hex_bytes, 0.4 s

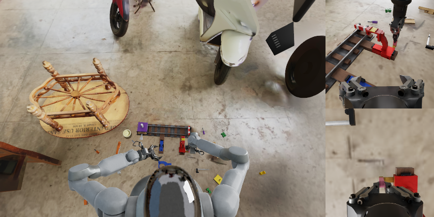R 222 1497 365, 0 100 -1, -100 0 6, 11. L -34 1390 333, 64 70 30, 42 0 -91, 89. Camera 1541, -1 88 47, 100 1 0

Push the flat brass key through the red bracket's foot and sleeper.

8028767FB800800800FFF800800800800800800144
